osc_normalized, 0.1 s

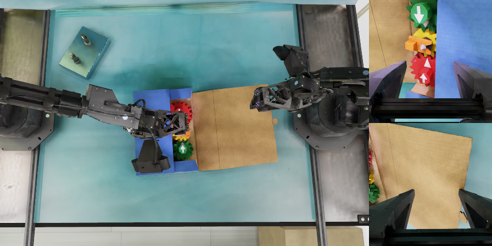R 16 -255 106, -3 37 -93, 7 -93 -37, 61. L -42 5 90, 4 -35 -94, -6 93 -35, 64. Camera -160 -29 823, 18 0 -98, 0 -100 0

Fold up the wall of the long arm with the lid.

[-0.001, 0.016, -0.030, 0.000, 0.000, 0.000, -0.90, -0.006, 0.019, 0.051, -0.008, 0.006, 0.008, -1.00]
